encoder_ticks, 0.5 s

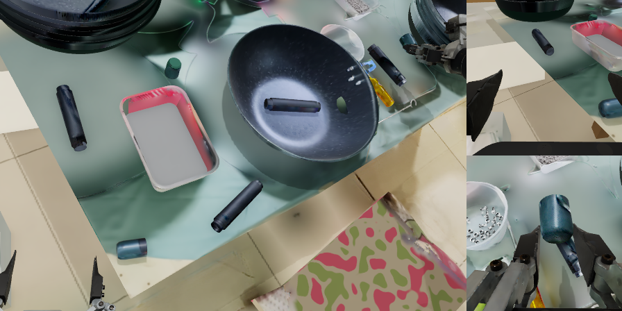R joints -21 38 2 67 52 -42 -6, 710 -502 119, 75 1 -66, 3 -100 2, 28. L joints 123 -75 -35 -133 -11 -7 -1, 302 227 115, 95 -11 -28, -12 -99 -2, 92. Camera 152 197 701, 42 -33 -84, -15 -94 30
1814,2477,2066,2810,2635,1565,1978,28,3449,1190,1651,537,1920,1968,2040,92

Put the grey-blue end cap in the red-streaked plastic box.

2030,2487,1803,2969,3496,1613,2727,17,3449,1190,1651,537,1920,1968,2040,92
